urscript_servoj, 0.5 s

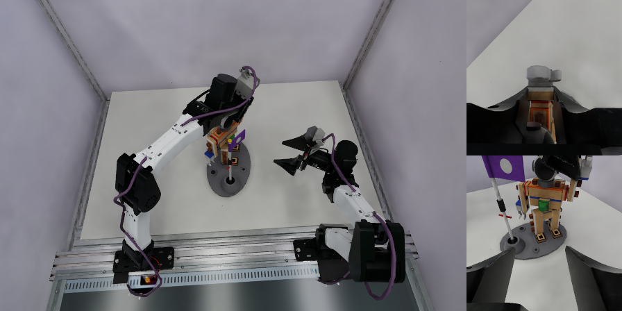R joints -5 61 22 38 -66 -1, 277 -174 204, 49 87 0, 87 -49 0, 76. L joints -41 113 109 -26 -1 11, 437 -52 246, 67 -55 -50, -70 -70 -16, 31. Camera -179 4 974, 50 -2 -86, -6 -100 -1
servoj([-0.0959, 1.0560, 0.3845, 0.6705, -1.1454, -0.0103]) # right
rq_move(50) # right
servoj([-0.7147, 1.9708, 1.9001, -0.4566, -0.0189, 0.1899]) # left
rq_move(170) # left

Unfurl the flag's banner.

servoj([-0.7121, 1.9600, 1.9075, -0.4748, -0.0096, 0.1950]) # left
rq_move(182) # left
